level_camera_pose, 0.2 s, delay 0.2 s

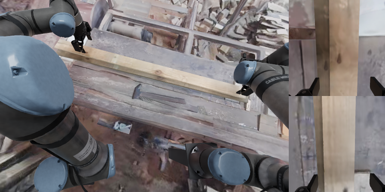R 507 656 290, 0 100 0, 27 0 96, 88. L -294 655 514, 0 100 0, 27 0 96, 87. Camera 750, 3 94 33, 100 -3 0
R627664322500600500527500596088 L426664379500600500527500596087

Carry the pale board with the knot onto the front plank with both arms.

L427665379500600500527500596087
